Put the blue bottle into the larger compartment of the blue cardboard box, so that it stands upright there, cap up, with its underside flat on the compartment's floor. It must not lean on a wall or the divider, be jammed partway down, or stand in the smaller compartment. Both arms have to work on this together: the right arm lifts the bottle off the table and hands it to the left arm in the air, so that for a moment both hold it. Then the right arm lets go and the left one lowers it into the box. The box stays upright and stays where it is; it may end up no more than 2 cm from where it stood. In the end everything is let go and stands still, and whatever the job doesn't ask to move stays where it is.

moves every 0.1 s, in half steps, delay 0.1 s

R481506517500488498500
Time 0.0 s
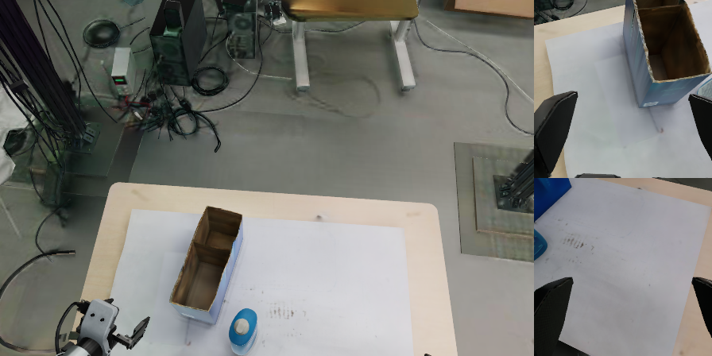C561 R568722273473557577595504531082e565719212 L434726300536559572590498457082e426724239

R461510534500478496500
R432516555498454492500
R415522566497438488500
R407526564495426488500e542468554
R407528558495422488500e543460560
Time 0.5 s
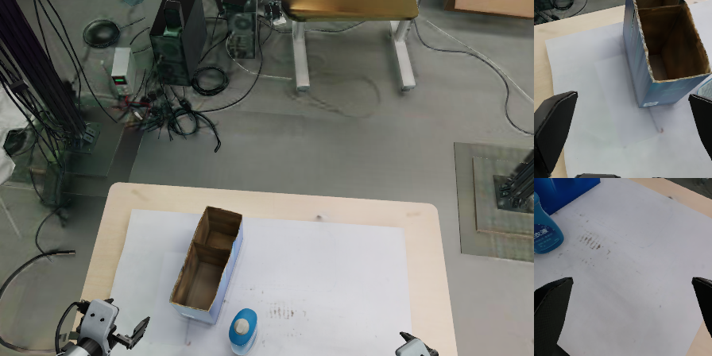C561 R556725284453561564580499560082e569718220 L434726300536559572590498457082e426724239

R410524548496420490500
R414520546498422492500
R422522538496424490500
R427524533495426488500
R433526527495432488500e496466592
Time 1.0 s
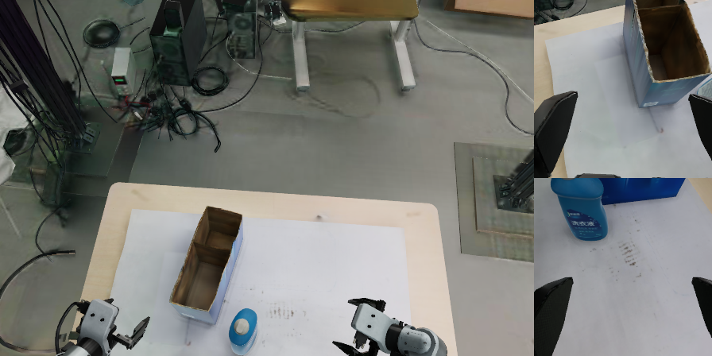C561 R537728294430565528533495594082e574711238 L434726300536559572590498457082e426724239

R437526525495434486500e486468591
R443524519495440488500
R443520519496444492500
R451520518498450490500
R453514520500452490500e457474574
